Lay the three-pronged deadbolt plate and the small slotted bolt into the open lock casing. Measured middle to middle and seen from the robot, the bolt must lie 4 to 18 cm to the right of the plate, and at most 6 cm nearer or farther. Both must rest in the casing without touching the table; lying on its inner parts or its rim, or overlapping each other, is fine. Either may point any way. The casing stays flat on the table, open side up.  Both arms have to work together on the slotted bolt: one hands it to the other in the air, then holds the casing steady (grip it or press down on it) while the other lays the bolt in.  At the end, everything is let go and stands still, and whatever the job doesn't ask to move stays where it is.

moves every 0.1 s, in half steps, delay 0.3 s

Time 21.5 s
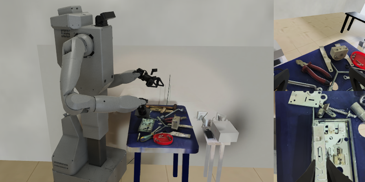C520 R512705669510576564597506478017e408648593 L544661708567528431431490429089e408681771

L452566432522550496500e535506502
L446570445523550500500e533506503
L444572459526548501500e532506501
L449570472526544501500e530504502
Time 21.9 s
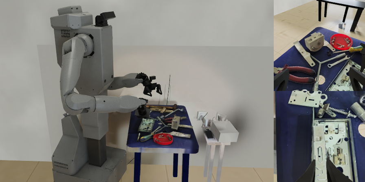C520 R512705669510576564597506478017e408648593 L534673691538537416409501459089e414682772

L450564480523542504500e528504500
L456558491521536505500e526504501
L463550499520530503500e522502501
L469542503517524505500e518502502
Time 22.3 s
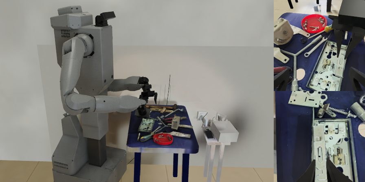C520 R512705669510576564597506478017e408648593 L521688684508553416400503492089e419683772

L480528503512518504500e515502501
L491516503507510502500e511502500
Le506500500
hold
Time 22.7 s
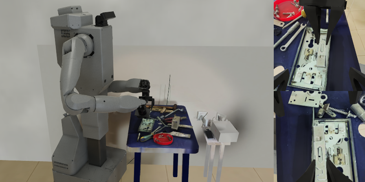C520 R512705669510576564597506478017e408648593 L514697685492563423400499510089e422683772

hold
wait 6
L500514483500504500460
L501530468500508500460
L501530463500506500463e527502505
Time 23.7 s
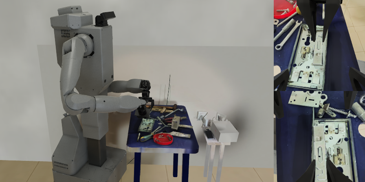C520 R512705669510576564597506478016e408648593 L514698685491564423401499511089e423683772

L502522471500502500484e523502511
L500512489502500499460
L505504502502498499463
L503502503501498502477
